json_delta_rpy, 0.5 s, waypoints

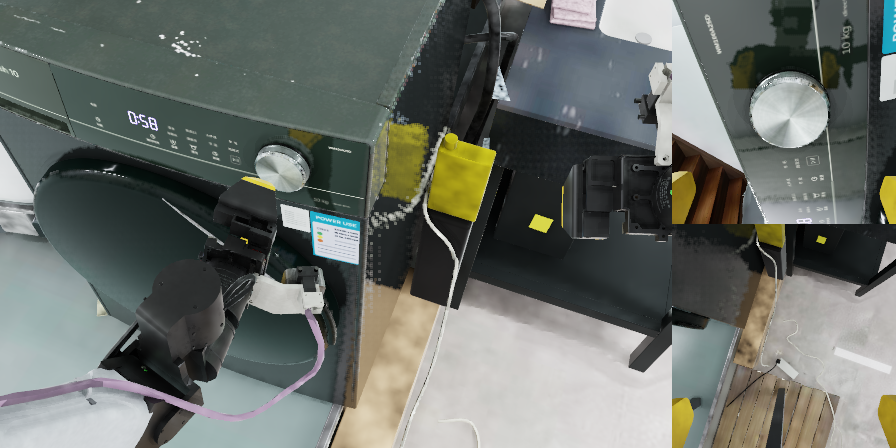R 272 -275 924, 48 0 -88, 1 -100 0, 94. L 335 86 796, 97 -21 -11, -6 20 -98, 94. Camera -87 -27 1417, 56 3 -83, 6 -100 0

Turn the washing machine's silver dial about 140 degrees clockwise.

{"done": true}
